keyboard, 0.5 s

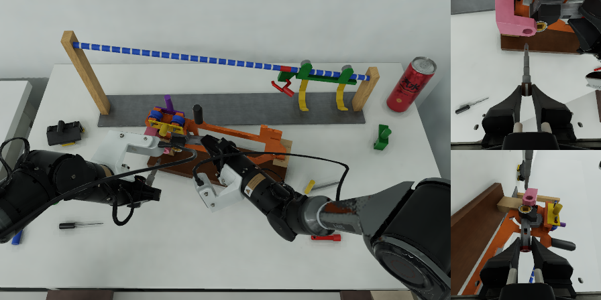R -37 577 347, -64 17 75, -22 -98 4, 18. L -168 585 245, 26 93 26, 95 -19 -26, 18. Camera 705, -1 87 50, 100 1 0

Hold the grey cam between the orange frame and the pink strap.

R> a14 f5 w3 j1 x14 L> x14
